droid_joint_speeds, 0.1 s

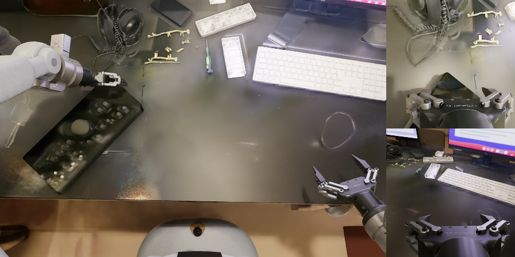R joints -121 72 71 136 19 -32 -37, 305 -342 160, 79 20 -58, 28 -96 4, 102. L joints 141 47 -55 -78 -138 28 9, 565 269 60, 25 -35 -90, -12 -94 33, 102. Camera 144 4 962, 29 1 -96, 1 -100 -1

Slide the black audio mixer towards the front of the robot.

[0.00, 0.00, 0.00, 0.00, 0.00, 0.00, 0.00, 0.00, -0.05, 0.06, 0.04, -0.08, 0.02, -0.01, 0.01, 0.00]
